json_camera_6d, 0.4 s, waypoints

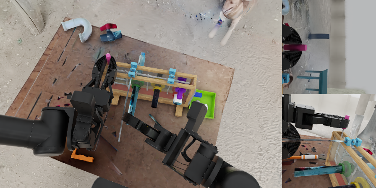R -40 69 685, -72 -36 59, 47 38 80, 4. L -100 -101 722, 21 -89 40, 98 20 -8, 13. Camera 845, 0 -39 -92
{"right": {"position": [-0.040, 0.069, 0.685], "rotation": [0.518, -0.849, 0.105, 0.465, 0.382, 0.798], "gripper": 0.004}, "left": {"position": [-0.100, -0.101, 0.722], "rotation": [0.003, -0.405, -0.914, 0.977, 0.195, -0.083], "gripper": 0.013}}

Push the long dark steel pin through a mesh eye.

{"right": {"position": [-0.038, 0.059, 0.687], "rotation": [0.519, -0.848, 0.104, 0.464, 0.382, 0.799], "gripper": 0.000}, "left": {"position": [-0.100, -0.101, 0.722], "rotation": [0.004, -0.403, -0.915, 0.976, 0.199, -0.084], "gripper": 0.000}}
